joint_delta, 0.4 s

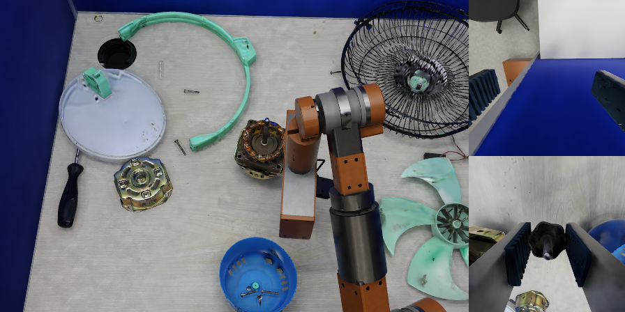R joints 130 -116 -101 -85 -20 128 106, 387 -66 100, 2 -5 -100, -100 6 -3, 30. L joints -8 44 103 113 15 151 151, 260 461 443, 0 1 -100, 100 -2 0, 88. Camera 62 20 955, 43 1 -90, 3 -100 0

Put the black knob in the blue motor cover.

R423484413337540594509470
